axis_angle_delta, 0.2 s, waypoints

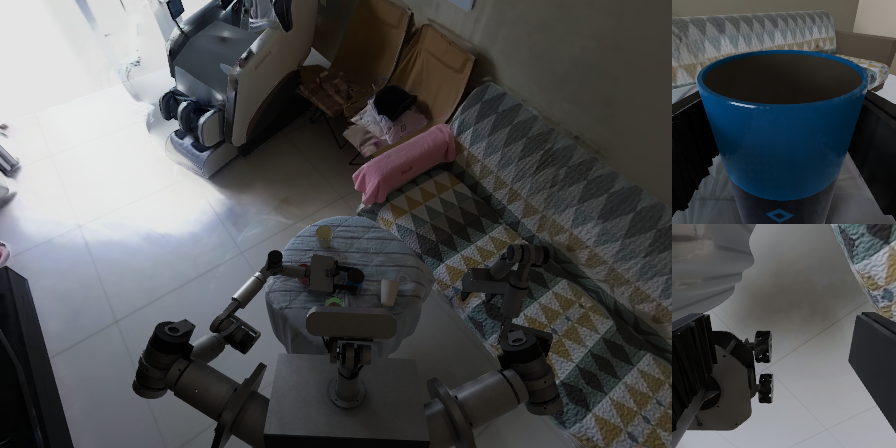R 348 -441 175, 1 2 -100, 0 -100 -2, 72. L 441 -37 80, -1 -98 -18, -100 1 0, 62. Camera -170 28 1333, 56 1 -83, 3 -100 2

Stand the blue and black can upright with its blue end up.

right position: 0.5 2.0 0.3; rotation: 0.93 -0.35 0.13 0.8; gripper: 7.1
left position: 0.1 0.2 -0.1; rotation: 0.34 0.58 0.74 0.1; gripper: 7.2
